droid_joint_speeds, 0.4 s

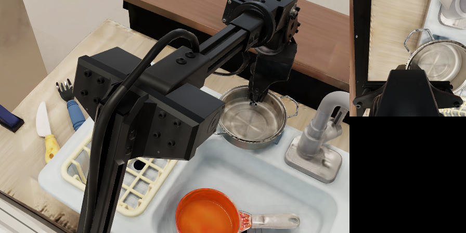R joints -5 26 -7 2 70 73, 391 -34 111, 1 0 -100, -98 -19 -1, 9. Camera -21 -126 614, 50 29 -82, 49 -87 0

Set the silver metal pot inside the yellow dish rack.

[0.00, -0.10, -0.07, -0.01, 0.13, 0.03, 1.00]
